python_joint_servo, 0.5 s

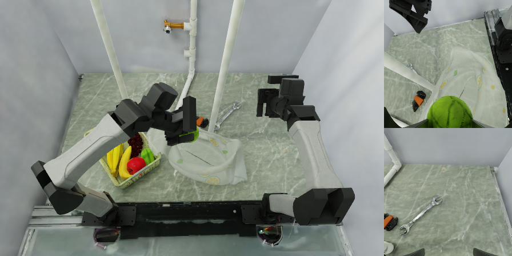R joints 1 72 72 -41 0 -1, 337 -303 233, 75 1 -66, 2 -100 1, 74. L joints -49 82 94 -57 21 38, 208 13 288, 16 -73 -66, -97 0 -24, 57. Camera -177 18 953, 52 -3 -86, -2 -100 3
right.servo_j([0.010, 1.254, 1.253, -0.720, 0.002, -0.016])
right.gripper.move(0.074)
left.servo_j([-0.857, 1.436, 1.638, -0.992, 0.360, 0.668])
left.gripper.move(0.057)

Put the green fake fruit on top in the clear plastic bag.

left.servo_j([-1.002, 1.506, 1.604, -0.797, 0.416, 0.778])
left.gripper.move(0.052)
